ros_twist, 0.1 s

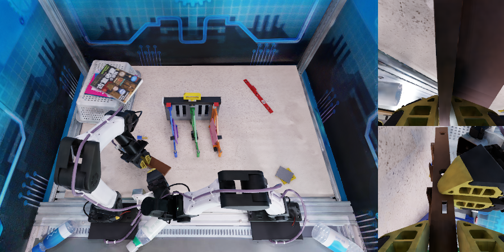R 133 157 97, 87 40 -28, 22 20 96, 23. L 173 194 88, -36 -39 -85, 81 -59 -7, 8. Camera -151 12 970, 49 1 -87, 0 -100 -1

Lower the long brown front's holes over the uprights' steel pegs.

right_twist: {linear: {x: 0.000, y: 0.000, z: 0.000}, angular: {x: -0.03, y: 0.02, z: 0.02}}
right_gripper: {position: 0.009}
left_twist: {linear: {x: 0.000, y: 0.000, z: 0.000}, angular: {x: 0.00, y: 0.00, z: 0.00}}
left_gripper: {position: 0.000}
